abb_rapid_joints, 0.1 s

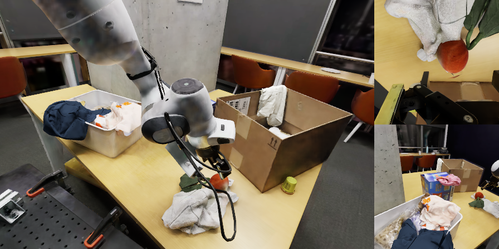R joints -10 41 -9 -111 33 175 -25, 647 -271 148, 37 -16 -92, 41 91 1, 88. Camera 172 -432 606, 74 44 -51, 54 -84 7
MoveAbsJ [-10.3,41.1,-9.2,-111.3,33.2,175.1,-24.6], vmax, fine, tool0;
g_MoveTo 88.1;

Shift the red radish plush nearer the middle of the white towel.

MoveAbsJ [-11.1,42.0,-8.6,-110.2,33.8,175.0,-25.8], vmax, fine, tool0;
g_MoveTo 88.4;
